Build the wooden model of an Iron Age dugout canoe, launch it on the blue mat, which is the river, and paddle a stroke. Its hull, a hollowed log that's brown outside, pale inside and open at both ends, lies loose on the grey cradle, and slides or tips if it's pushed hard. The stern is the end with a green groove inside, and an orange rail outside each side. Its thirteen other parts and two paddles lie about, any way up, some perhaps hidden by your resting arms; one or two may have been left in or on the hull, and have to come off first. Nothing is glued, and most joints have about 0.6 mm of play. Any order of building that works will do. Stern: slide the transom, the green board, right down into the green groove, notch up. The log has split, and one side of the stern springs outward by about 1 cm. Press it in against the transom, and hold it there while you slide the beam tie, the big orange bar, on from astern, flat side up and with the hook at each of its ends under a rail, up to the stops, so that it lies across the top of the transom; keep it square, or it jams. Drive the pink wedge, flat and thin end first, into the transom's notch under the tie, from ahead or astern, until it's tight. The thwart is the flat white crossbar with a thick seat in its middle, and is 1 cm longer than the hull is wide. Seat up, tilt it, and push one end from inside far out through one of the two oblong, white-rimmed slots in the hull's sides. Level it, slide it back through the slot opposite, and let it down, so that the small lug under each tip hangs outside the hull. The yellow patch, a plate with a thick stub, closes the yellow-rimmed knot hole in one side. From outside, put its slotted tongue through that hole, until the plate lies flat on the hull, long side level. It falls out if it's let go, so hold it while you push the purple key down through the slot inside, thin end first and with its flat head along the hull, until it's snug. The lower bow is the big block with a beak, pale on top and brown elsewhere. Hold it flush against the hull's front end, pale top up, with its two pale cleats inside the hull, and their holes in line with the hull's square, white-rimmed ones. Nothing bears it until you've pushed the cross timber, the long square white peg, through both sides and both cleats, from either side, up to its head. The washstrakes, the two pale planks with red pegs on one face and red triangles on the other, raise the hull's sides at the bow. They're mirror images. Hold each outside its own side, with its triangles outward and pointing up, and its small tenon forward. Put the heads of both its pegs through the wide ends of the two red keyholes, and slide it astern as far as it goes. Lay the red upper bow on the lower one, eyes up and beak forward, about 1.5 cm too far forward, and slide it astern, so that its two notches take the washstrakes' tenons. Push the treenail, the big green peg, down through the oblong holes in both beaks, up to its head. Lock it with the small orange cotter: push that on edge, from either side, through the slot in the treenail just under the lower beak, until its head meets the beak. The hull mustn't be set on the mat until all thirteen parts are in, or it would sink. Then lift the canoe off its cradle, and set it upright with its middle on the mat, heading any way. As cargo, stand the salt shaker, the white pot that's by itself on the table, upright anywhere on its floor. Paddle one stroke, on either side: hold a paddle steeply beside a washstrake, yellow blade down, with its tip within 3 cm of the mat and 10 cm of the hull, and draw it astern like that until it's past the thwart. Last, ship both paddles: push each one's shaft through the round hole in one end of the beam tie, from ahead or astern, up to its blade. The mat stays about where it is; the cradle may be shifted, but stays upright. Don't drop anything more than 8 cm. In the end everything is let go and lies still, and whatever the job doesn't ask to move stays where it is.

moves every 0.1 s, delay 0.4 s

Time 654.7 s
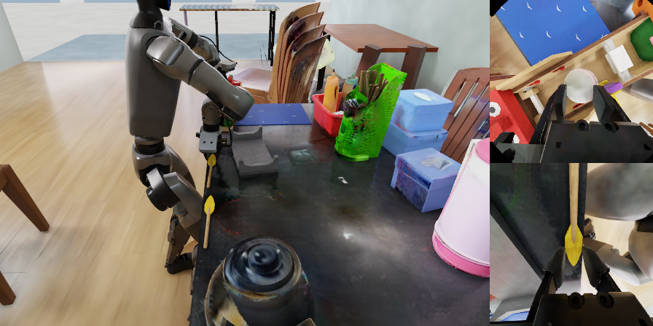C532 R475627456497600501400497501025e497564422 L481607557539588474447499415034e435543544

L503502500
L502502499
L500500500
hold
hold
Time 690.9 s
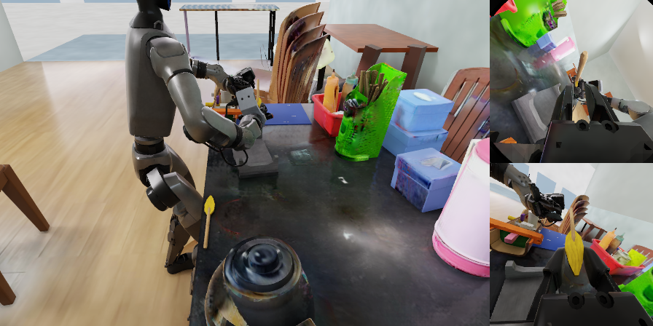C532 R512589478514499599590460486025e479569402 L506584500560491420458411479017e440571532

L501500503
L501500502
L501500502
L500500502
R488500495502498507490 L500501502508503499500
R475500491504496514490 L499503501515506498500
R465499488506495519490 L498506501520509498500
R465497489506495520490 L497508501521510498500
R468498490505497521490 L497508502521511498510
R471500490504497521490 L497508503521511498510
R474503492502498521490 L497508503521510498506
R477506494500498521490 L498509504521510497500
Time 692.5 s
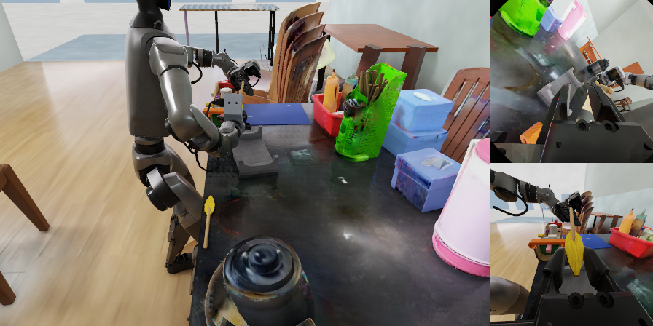C532 R495590471511497599599500489025e472565395 L505587501542523412447428456026e446563536

R469520505492491521490 L497505505520512496500
R467523504492491521490 L498504506520512496500
R464526502492493521490 L498504506519513495500
R462527502492494522490 L497504507519513495500
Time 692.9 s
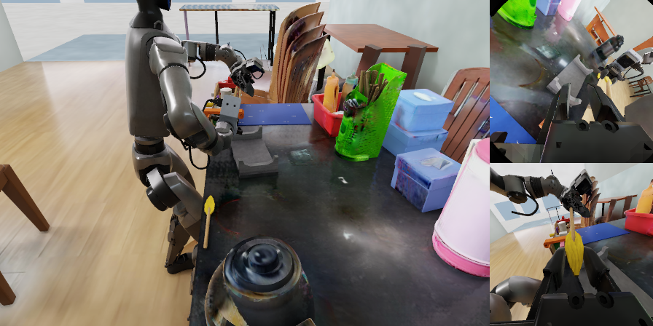C532 R488594472506503600597523494025e472563394 L504589501531542415437442449026e449559537

R460528500492495522490 L497505509519513495500
R459529499491495521490 L497505510519512495500
R469521498494496515490 L499503508513508496500
R468520497494496514490 L499504509513508495500
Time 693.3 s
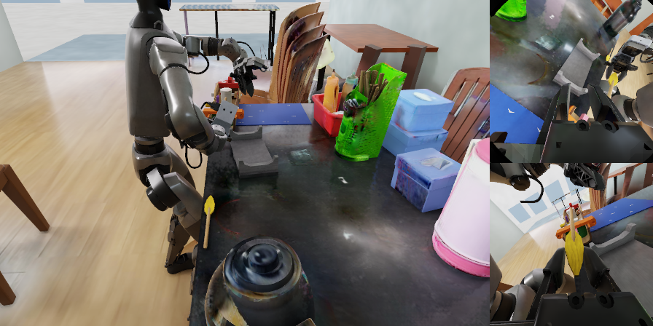C532 R479601473496512599590544498025e472564395 L503590502519559422426456448026e452555537

R464521496493496516490 L499503510514509495500
R467518497494496514490 L500502509512508495500
R478511497496497509490 L499504512513509495500
R486507496497498505490e493501499 L499507515514511494500
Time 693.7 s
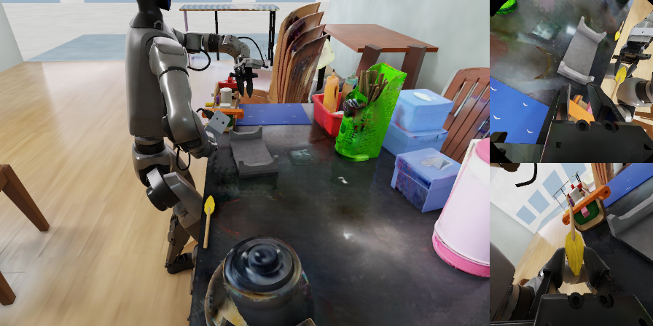C532 R469609474490518598579561497025e470567396 L501592504512572432418469452026e453552537

R488506496497498503490 L498509520517514493500
R490505496497498502490 L498511523517515492500
R491504497497497501490 L496512526517516492500
R491504497498498502490 L496513527517517493500
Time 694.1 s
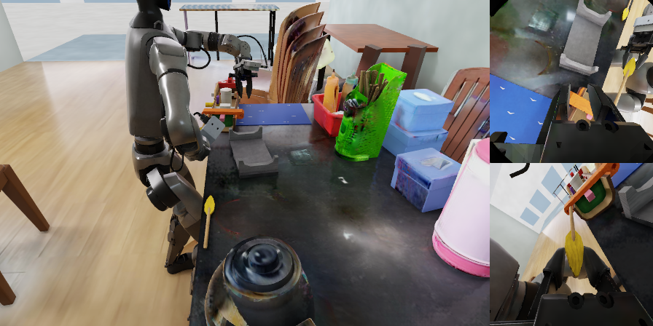C532 R463612474487520597572569496025e468569397 L500594507508581442412479458026e454550538

R491504497498498501490 L493514527515517494500
R491504496498498501490 L493513526513515496500
R491504496498498501490 L493511523510512497500
R491504496498498501490 L493509518508510498500
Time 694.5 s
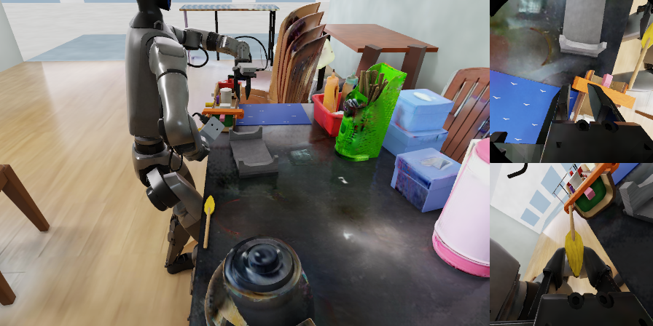C532 R463612474487520597571570495025e467570397 L498598513506589455405491470026e453549538

R492504497498498501490 L494507516506508499500
R492504497498497502490 L495506514504506499500
R491504497498497502490 L496505512504505500500
R491504496498498502490 L496504511503504500500
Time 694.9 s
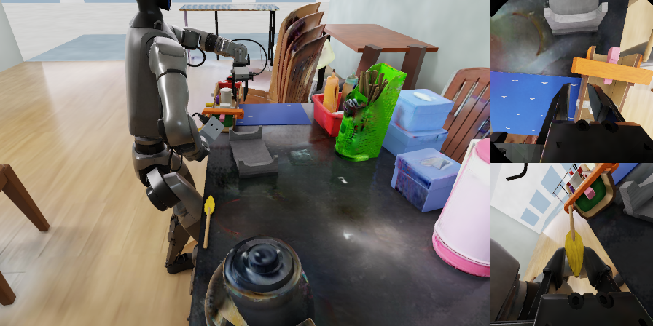C532 R463613474487520597571570495025e467570397 L495603521502595469401499490026e451549539

R491504496498498502490 L496503511504503500500
R492501498 L496503511503503499500
R493501498 L496504510503503499500
R492500498 L499502507
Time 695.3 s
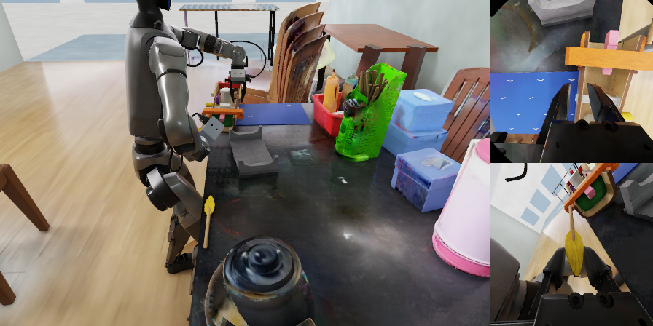C532 R462613473486521597571570495025e467570397 L493605524500596473400499498026e450549540

R492500498 L501501506
R492500498 L502500505
R492500498 L502499505
R492500498 L501499504
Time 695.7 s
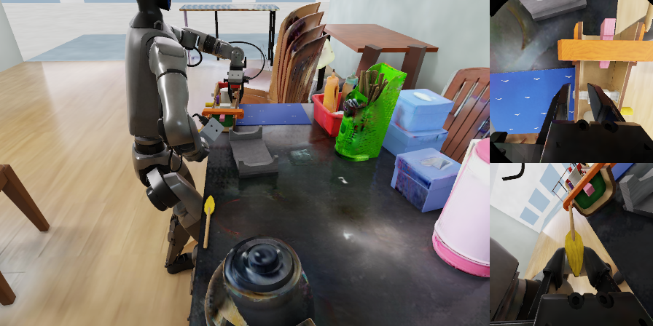C532 R462614473486522597571571495025e467570397 L491606526498597475400499503026e449549540

R493500499 L501499503
R495500500 L502499503
R497500500 L502500504
R498500500 L502500504
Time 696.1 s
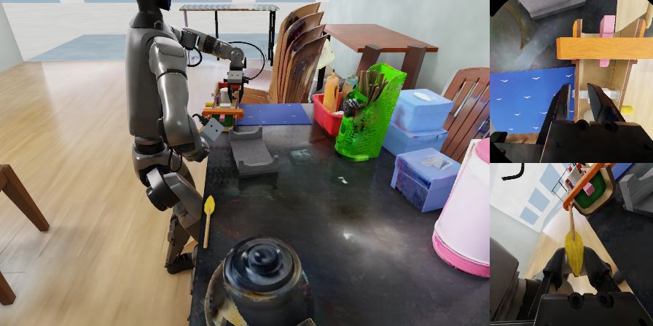C532 R462614473486522597571571495025e467570397 L491606526498597476400499504026e449549540

R498500500 L502500504
R498500500 L501499503
R497500500 L502499503
R497500500 L502500503
R498500500 L502500504
L502500504
L502499504
L501499503
L501500503
L502500504
L502500504
L502500504
L502499503
L502499503
L502499503
L502499504
R500500503499500500490 L502507503
